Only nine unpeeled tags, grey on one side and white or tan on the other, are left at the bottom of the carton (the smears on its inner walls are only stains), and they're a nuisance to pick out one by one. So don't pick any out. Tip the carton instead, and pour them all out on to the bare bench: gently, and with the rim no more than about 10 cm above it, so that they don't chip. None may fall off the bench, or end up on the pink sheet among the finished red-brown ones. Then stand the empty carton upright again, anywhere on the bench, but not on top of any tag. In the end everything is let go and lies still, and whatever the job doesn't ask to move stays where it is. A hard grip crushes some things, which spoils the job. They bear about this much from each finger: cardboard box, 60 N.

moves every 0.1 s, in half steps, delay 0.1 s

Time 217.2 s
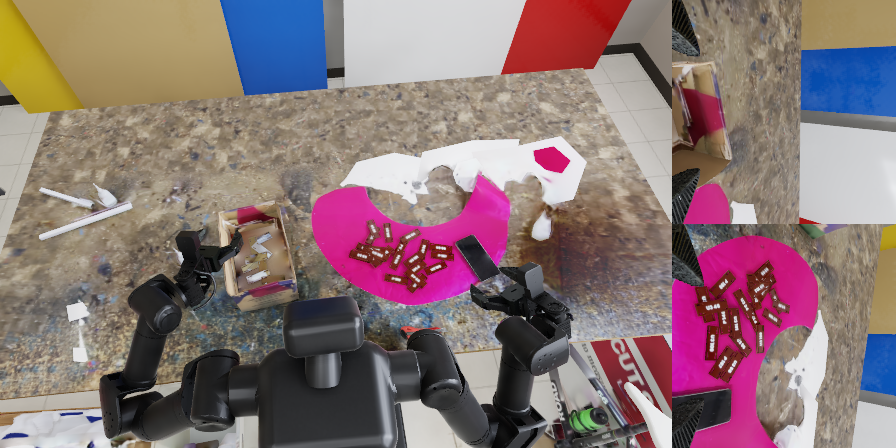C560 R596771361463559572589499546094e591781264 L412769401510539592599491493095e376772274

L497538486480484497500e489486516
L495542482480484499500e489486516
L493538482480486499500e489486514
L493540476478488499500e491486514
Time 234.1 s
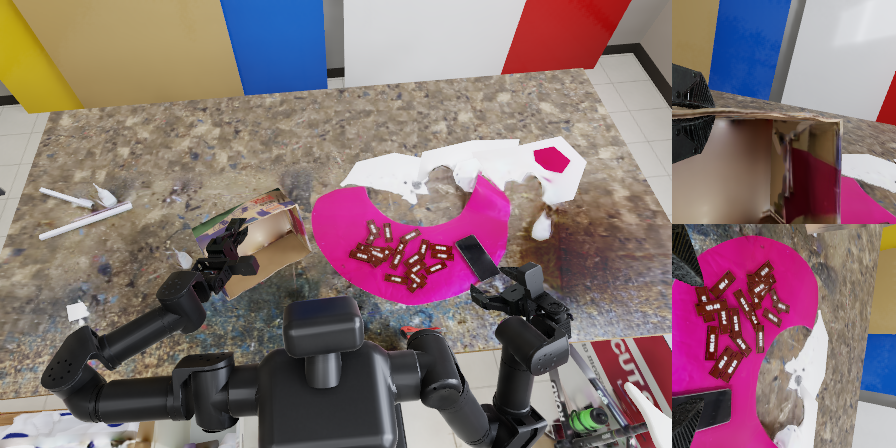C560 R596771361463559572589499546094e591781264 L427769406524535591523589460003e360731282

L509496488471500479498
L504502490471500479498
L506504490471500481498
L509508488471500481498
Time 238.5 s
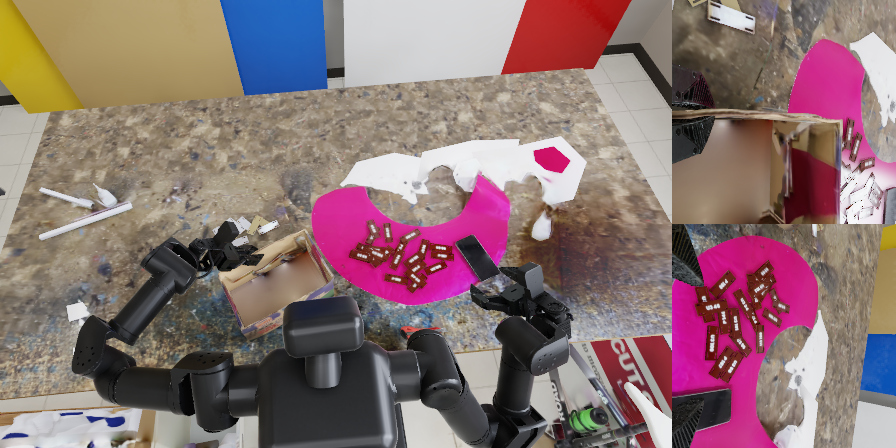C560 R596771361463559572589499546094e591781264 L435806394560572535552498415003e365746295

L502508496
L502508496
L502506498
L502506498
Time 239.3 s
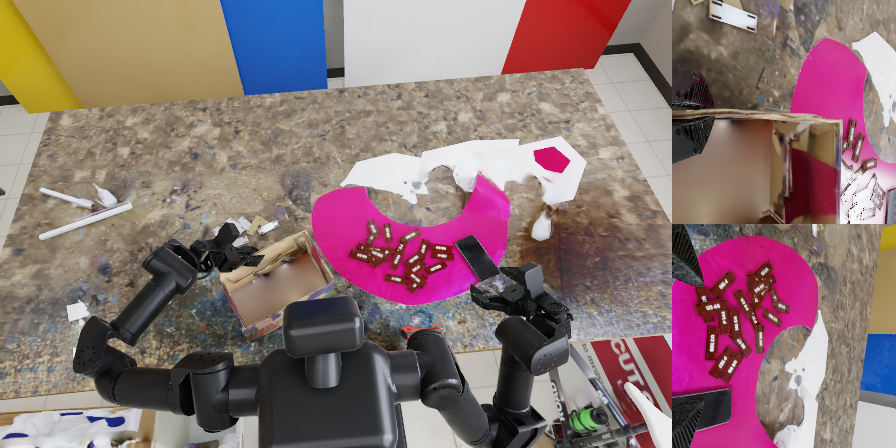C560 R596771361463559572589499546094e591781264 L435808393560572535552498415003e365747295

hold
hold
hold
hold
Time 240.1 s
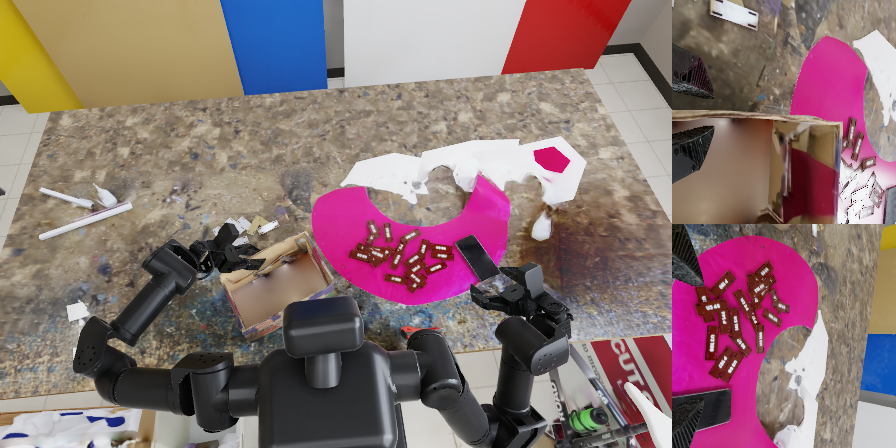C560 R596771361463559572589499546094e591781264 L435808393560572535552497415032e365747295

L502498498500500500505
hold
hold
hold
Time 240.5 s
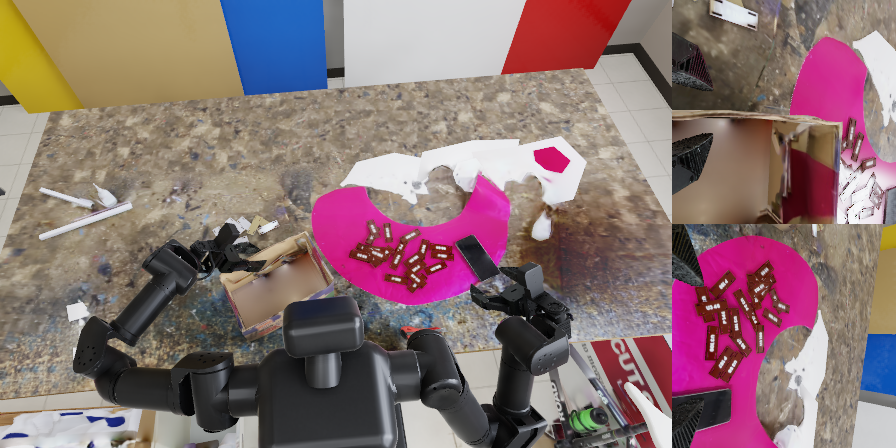C560 R596771361463559572589499546094e591781264 L436808393560572535553497415041e365747295

L494486498500500500506
L488470493500500500506
L478446489502500500505
L473430487
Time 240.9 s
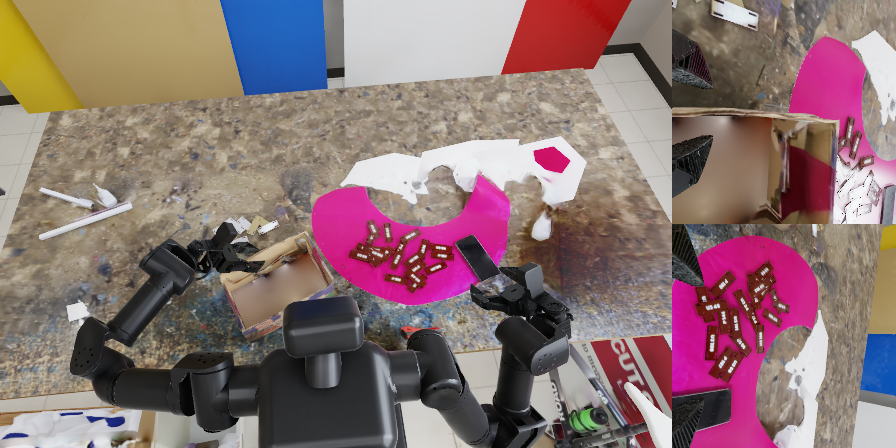C560 R596771361463559572589499546094e591781264 L435805392561572534552496415046e364745293

L467416486
L465408484
L465410486
L466418488
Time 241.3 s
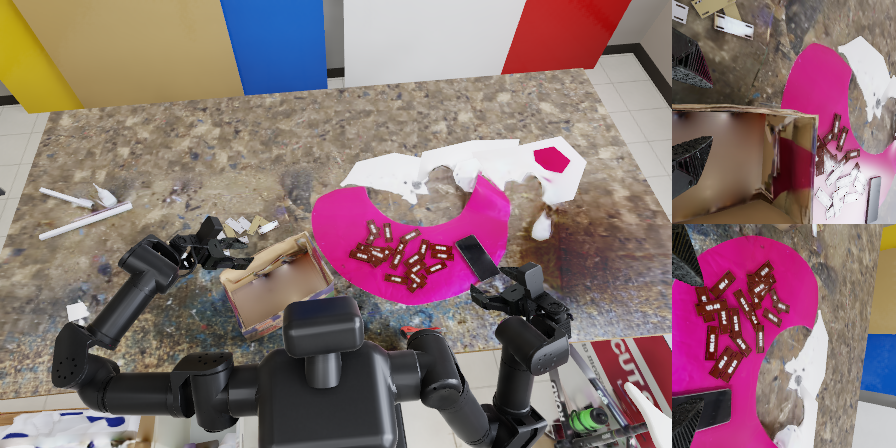C560 R596771361463559572589499546094e591781264 L429789388561571534552496415047e361736289

L474436491
L480450495
L490474498
L496490500
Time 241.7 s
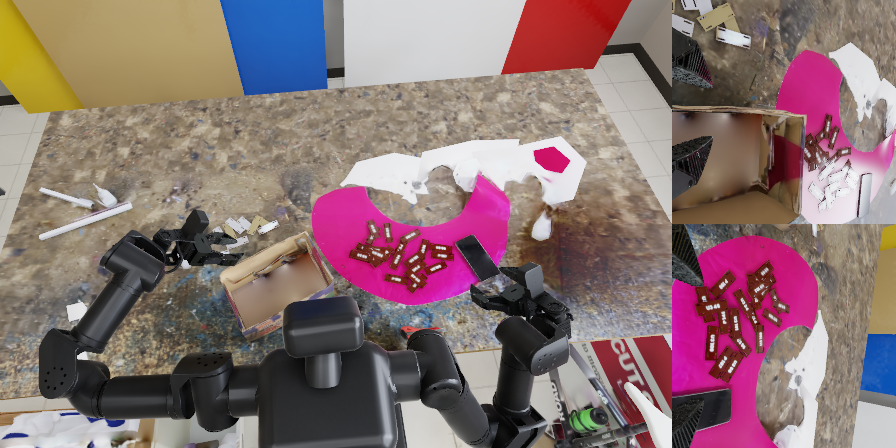C560 R596771361463559572589499546094e591781264 L424778386561572535552497415047e360730285

hold
hold
hold
hold
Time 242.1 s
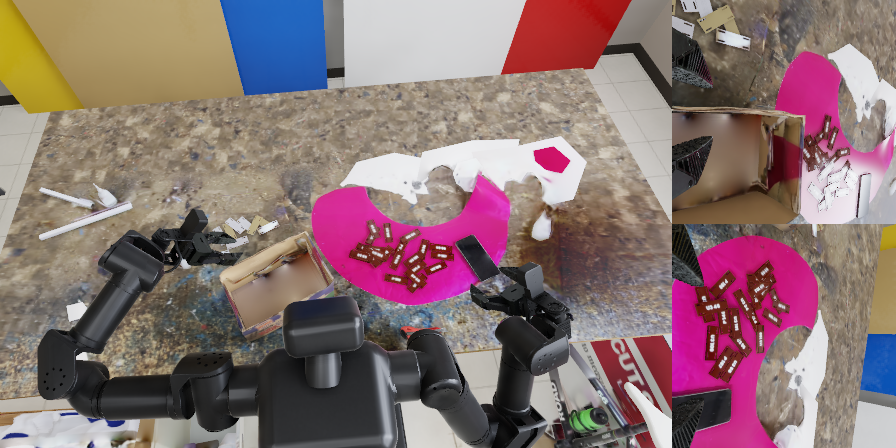C560 R596771361463559572589499546094e591781264 L424777386561572535552497415047e360729285

hold
hold
hold
hold
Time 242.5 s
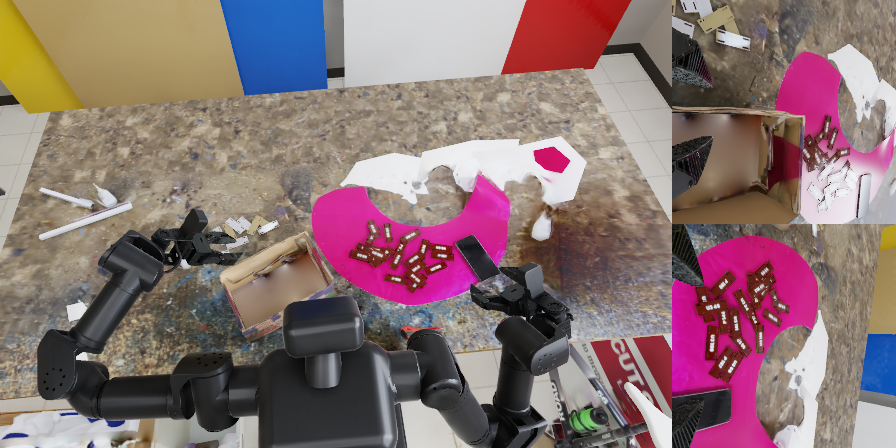C560 R596771361463559572589499546094e591781264 L424777386561572535552497415047e360729285

hold
hold
hold
hold
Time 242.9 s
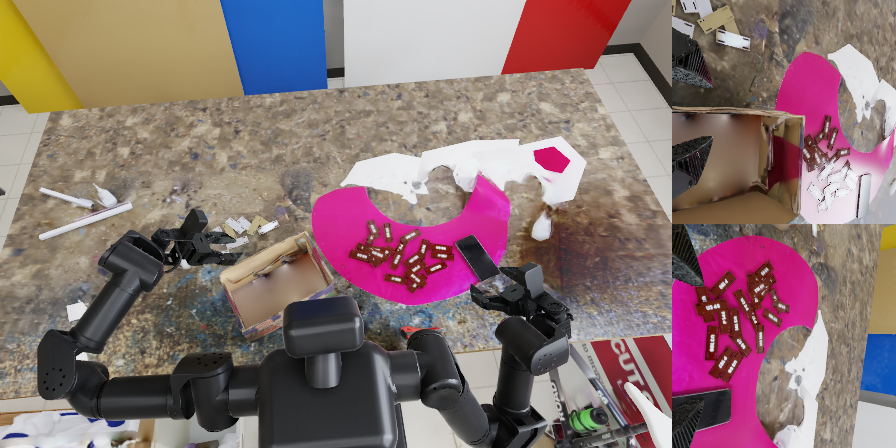C560 R596771361463559572589499546094e591781264 L424777386560572535552497415047e360729285

done
